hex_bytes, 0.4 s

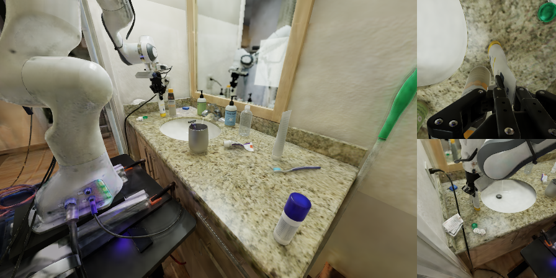R -325 192 1019, 10 99 10, -88 4 47, 11. Camera 327, 1 44 90, 100 -2 0

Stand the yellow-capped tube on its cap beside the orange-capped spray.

8117FB82C80A7FE7FEFFF
